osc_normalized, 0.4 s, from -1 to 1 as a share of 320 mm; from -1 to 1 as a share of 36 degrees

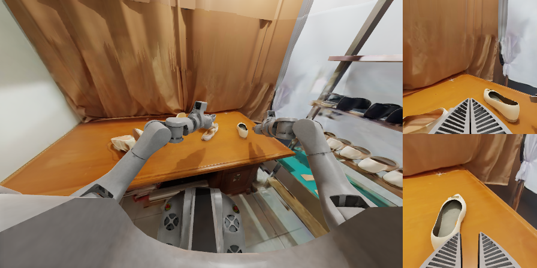R 442 -356 246, 84 -12 -52, -14 -99 0, 26. L 398 -52 353, 83 -52 -20, -53 -85 1, 0. Base. Camera -238 26 635, 84 -1 -55, 1 -100 3

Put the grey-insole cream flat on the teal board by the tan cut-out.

[0.080, 0.053, 0.030, 0.015, 0.006, 0.047, 0.56, 0.000, 0.000, 0.000, 0.000, 0.000, 0.000, 1.00, 0.000, 0.000, 0.000]
